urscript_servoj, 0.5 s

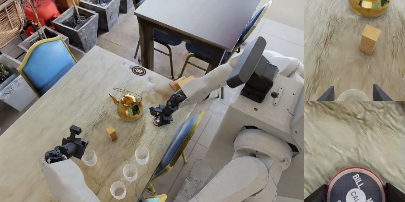R joints -29 -50 70 108 -58 -42 -15, 463 -91 19, 37 37 -85, 71 -71 0, 59. L joints 52 59 -62 -79 35 10 64, 645 283 223, 12 -73 -67, -99 -16 0, 39. Camera 131 499 1236, 30 -47 -83, -85 -53 -1
servoj([-0.5003, -0.8741, 1.2138, 1.8800, -1.0111, -0.7283, -0.2609]) # right
rq_move(87) # right
servoj([0.9038, 1.0374, -1.0877, -1.3827, 0.6100, 0.1751, 1.1156]) # left
rq_move(144) # left

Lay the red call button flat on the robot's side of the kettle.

servoj([-0.5386, -0.8748, 1.2633, 1.8734, -1.0302, -0.6963, -0.2746]) # right
rq_move(160) # right
rq_move(142) # left
